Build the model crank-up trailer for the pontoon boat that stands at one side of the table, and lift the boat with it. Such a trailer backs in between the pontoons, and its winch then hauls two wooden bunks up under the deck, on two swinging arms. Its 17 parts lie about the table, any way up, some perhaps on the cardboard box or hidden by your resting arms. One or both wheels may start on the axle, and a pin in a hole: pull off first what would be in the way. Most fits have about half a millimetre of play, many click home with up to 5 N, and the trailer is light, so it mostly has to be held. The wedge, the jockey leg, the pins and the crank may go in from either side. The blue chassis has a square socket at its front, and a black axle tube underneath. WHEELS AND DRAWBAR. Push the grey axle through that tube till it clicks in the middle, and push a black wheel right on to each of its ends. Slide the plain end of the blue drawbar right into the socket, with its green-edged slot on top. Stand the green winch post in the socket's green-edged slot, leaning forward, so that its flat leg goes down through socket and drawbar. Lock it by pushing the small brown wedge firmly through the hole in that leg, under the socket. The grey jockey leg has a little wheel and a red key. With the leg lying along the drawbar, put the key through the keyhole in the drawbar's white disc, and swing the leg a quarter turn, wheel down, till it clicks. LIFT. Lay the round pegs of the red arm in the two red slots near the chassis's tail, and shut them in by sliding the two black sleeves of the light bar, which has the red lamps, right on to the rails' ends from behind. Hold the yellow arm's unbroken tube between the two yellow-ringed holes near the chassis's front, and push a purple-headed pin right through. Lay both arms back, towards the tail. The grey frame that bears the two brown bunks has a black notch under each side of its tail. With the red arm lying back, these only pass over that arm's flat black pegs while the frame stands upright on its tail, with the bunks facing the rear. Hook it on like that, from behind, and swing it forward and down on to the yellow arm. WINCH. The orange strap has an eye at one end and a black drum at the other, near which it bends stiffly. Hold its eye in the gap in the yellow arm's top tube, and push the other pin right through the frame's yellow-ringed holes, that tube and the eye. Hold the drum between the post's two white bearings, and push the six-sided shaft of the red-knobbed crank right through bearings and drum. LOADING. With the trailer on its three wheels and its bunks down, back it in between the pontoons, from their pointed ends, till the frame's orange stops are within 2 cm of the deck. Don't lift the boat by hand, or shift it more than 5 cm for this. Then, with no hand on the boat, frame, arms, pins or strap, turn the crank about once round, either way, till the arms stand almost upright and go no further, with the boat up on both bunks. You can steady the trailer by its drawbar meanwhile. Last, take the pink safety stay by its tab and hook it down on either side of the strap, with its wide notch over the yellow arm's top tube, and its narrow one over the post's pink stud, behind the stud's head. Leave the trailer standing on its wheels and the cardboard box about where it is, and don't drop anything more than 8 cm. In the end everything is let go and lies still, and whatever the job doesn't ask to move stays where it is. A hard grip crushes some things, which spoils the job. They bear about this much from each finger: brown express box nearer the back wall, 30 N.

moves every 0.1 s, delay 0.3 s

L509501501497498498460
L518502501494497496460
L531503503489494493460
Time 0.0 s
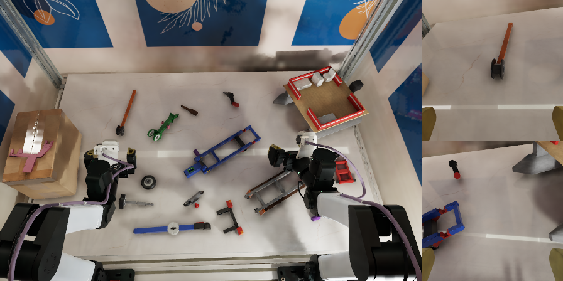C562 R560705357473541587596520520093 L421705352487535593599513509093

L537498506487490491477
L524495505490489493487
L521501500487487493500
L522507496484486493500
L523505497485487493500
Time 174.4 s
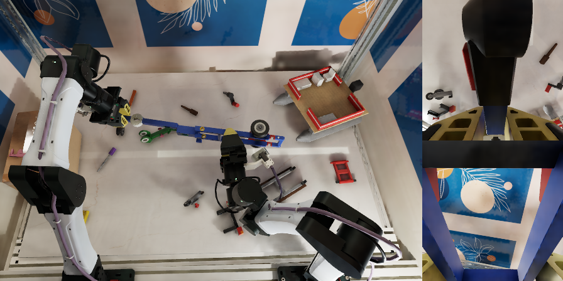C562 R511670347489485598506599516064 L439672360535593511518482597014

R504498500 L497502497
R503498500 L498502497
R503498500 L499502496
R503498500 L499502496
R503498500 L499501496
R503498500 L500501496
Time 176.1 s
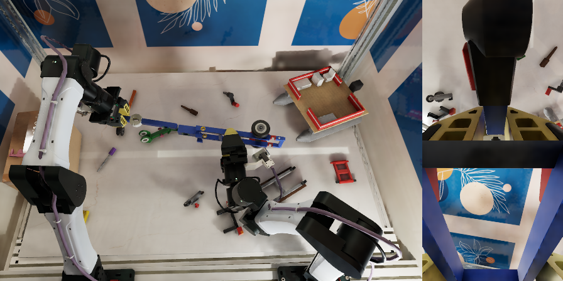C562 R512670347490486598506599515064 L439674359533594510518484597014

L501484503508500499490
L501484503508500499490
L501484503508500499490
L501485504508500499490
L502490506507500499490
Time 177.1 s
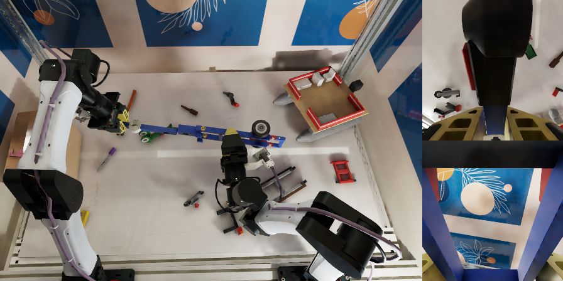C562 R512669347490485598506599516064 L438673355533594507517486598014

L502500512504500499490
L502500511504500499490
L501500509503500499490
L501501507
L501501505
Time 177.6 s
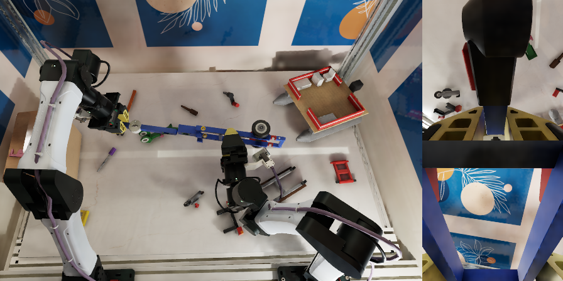C562 R512669347490485598506599516064 L439674355533594508517486598014

L501501503
L500501502
L500502502
L500502501
L500502500
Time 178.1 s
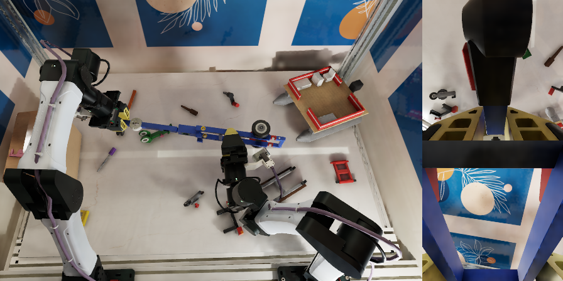C562 R512669347490485598506599516064 L439674357534593510516483597014

hold
hold
hold
hold
L500499499
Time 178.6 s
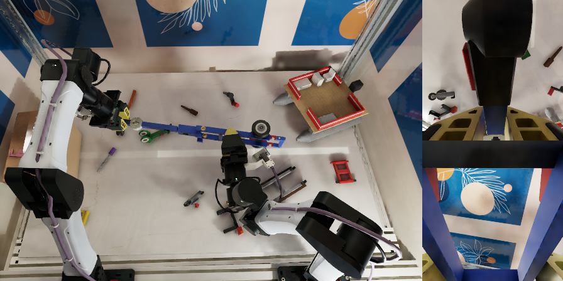C562 R512669347490485598506599516064 L439674357534593510516483597014

L501497498
L502496497500501501490
L503495497
L504497496
L506500494
L507502493
L508502493
L507502493
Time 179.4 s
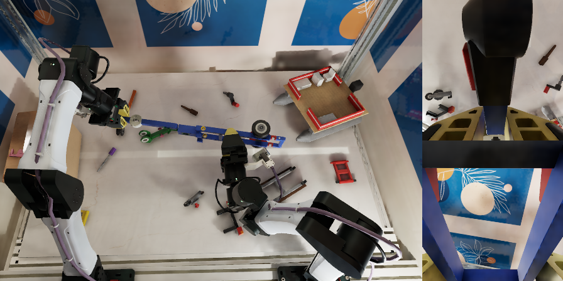C562 R512669347490485598506599516064 L439672358534593513516481597014

L508502493
L508502493
L507502493
L507502493
L507502493
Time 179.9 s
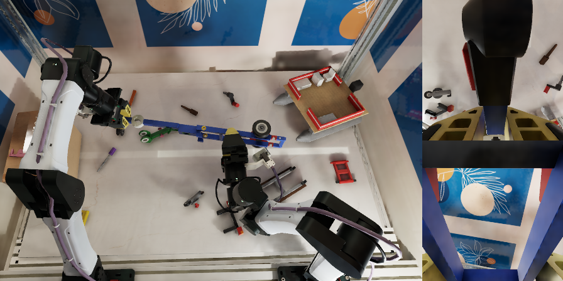C562 R512669347491485598506599515064 L440672358534593512515482597014

L507502493
L506502493
R498499500 L506502494
R498499500 L505502494
R497498500 L505501494
R497498500 L504500494
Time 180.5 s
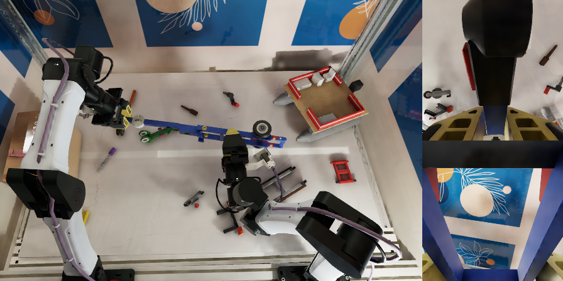C562 R513670347491485599506599515064 L441672358533594512515482597014

R497498500 L502498496
L495496498
L492496499
L493496499
L495496498
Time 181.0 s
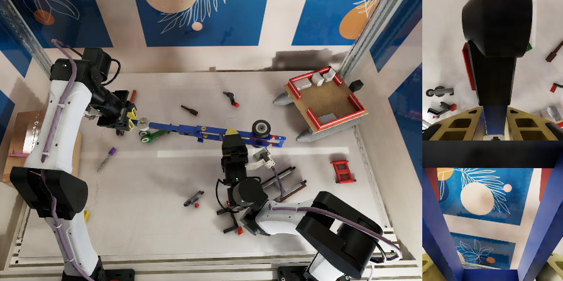C562 R512670347490485598506599516064 L444674357534594510518484597014

L495497498
L495497498
L496497499
L497497499
L499497499
L499497499
L499497499
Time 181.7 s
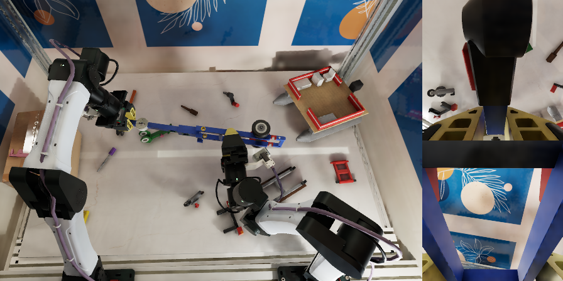C562 R512669347489485598506599516064 L443674357534594509518484597014

L499497499
L500498499
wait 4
R498501500 L505498497501499500490
R496501499500499499490 L511497495
R495502499 L515498494500499499490
R495503499499498498490 L521500496500500497490
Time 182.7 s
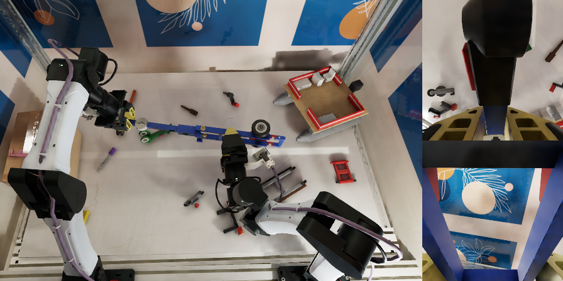C562 R512669347489485598505599516064 L443673357534594510517483597014

R497505499499498498490 L525503497499502497490
R497505500499498497490 L526504498499502497490
R498505500499499497490 L524504498500502497490
R498505500499499497490 L523504499500502497490
R498505499499499497490 L521503499500502497490
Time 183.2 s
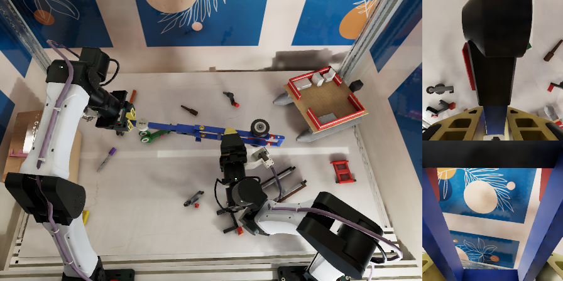C562 R511668347489484598504599517064 L445671355532594512515483597014

R498505500499499497490 L521503499500502497490
R498505500 L521503499500502497490
R498505500 L521503499500502497490
R499504500 L518503500500502497490
R499504500 L516503500500502497490
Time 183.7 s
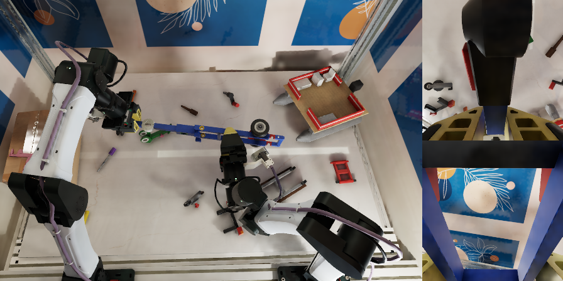C562 R511668347489484598504599516064 L448671354532594512515483597014

R499504500 L514503501500502497490
R499504499 L514503501500502497490
R499504499 L513503501500502497490
R499504500 L513503501500502497490
R500504500 L512502501500502497490
R499504500 L511502501500502497490
R499504499 L510502501500502497490
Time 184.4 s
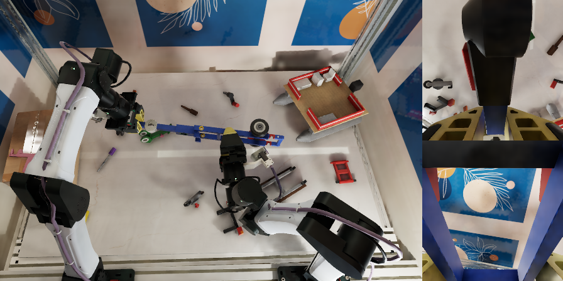C562 R511668347488484598505599517064 L450671354532594511515483597014

R499503499 L508502501500502497490
R499503499 L507501500500501497490
R498502499 L507500500500501497490
R498502500 L506499500500501497490
R498501500 L505498500
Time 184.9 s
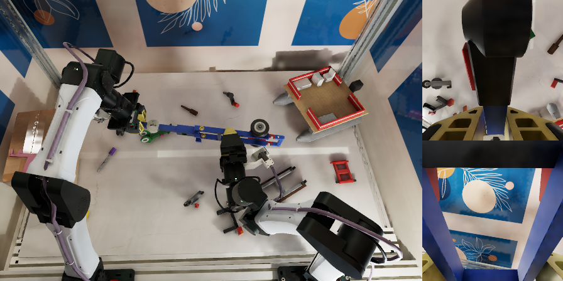C562 R511669347489485598506599516064 L451672354532594511515483597014

R498501500 L505498500
R498501500 L505498500
R498501500 L505498500
R498501500 L505498500
R498501500 L504498500
R497501499 L504498500
R497501499 L504498500
R497501499 L504498500
R498501500 L504498500
R498501500 L504498500
R497501499 L504499500
R497501499 L503498500
R497501499 L503499499
R498501499 L503499499
R498501500 L503499499
R499500500500500500490 L501499500500500499490
R501500501 L498500500500500500490
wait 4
L498500500500500500514
L498500500500500500512
L498501500500500501510
R504493499502502504490 L482505504501496508500
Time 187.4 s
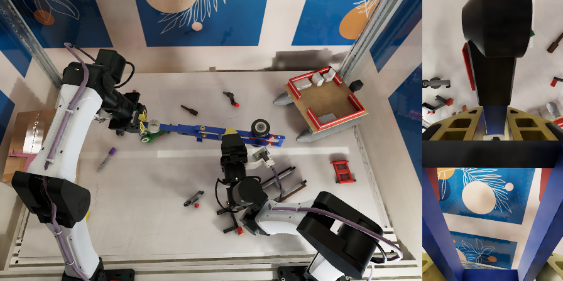C562 R512669347489485598506599516064 L452672354533594511515483597015

R508489499503504507490 L473507508501494512500
R509489499503504507490 L474507507501494512500
R508489499503504507490 L472501506501494512500
R508489499503504507490 L471496505501495512500
R507490499503503507490 L473493503501495511500
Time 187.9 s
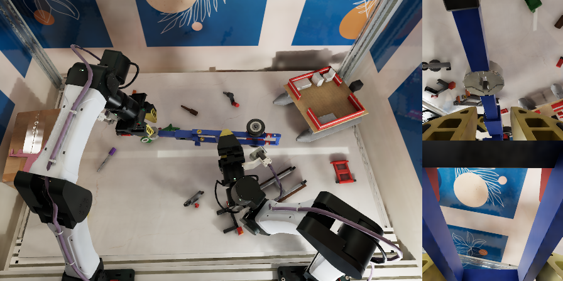C562 R509672347485489598512598513064 L459670352544590508519482597026

R505492499503503506490 L478499501499497511500
R503495499502501504490 L480506500497497511500
R501498500 L481507501497498510500
L481508502496498510500
R498503500 L480509501495498510500
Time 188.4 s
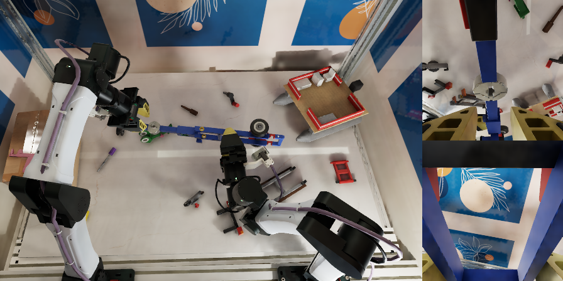C562 R511669347489485598507598516064 L455664353542590513516479596026

R498503500 L481511499494498510500
R498503500 L481514497494497510500
R498503500 L483514497494497510500
R498503500 L484514497494498510500
R498502500 L484514497494498510500
